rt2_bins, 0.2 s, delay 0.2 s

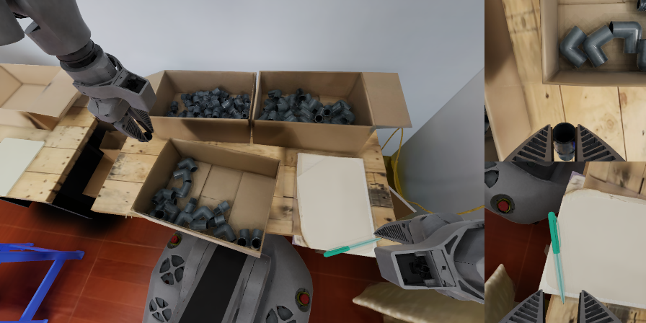R 295 -306 112, 20 6 -98, 86 46 20, 34. L 352 300 140, 6 9 -99, -99 -9 -6, 22. Base. Camera 148 -102 571, 43 25 -87, 38 -92 -8

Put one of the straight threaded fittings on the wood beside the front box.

0 128 128 128 128 128 128 181 129 128 102 130 133 127 220 128 128 128
